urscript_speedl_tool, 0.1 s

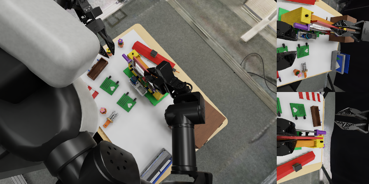R 40 918 334, -50 63 59, 76 -1 66, 6. L -131 900 410, 46 60 -66, -75 -15 -65, 23. Camera 1142, 0 97 25, 100 0 0

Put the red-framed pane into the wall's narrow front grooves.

speedl(in_tool([-0.012, 0.000, 0.010, 0.00, 0.00, 0.00]), a=5) # right
rq_move(255) # right
speedl(in_tool([0.000, 0.000, 0.000, 0.00, 0.00, 0.00]), a=5) # left
rq_move(191) # left
